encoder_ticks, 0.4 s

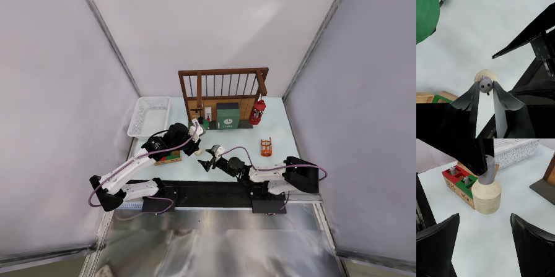R joints 71 77 22 55 14 0, 163 52 189, 54 84 0, 84 -54 -1, 69. L joints -48 61 65 -45 4 4, 185 86 253, 45 -61 -66, -81 -59 0, 19. Camera -180 7 961, 50 2 -86, 1 -100 -2
2861,2919,2301,2669,2208,2053,69,1497,2740,2785,1531,2097,2099,19

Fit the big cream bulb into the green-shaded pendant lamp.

2859,2913,2302,2664,2207,2050,70,1498,2743,2785,1531,2098,2099,0
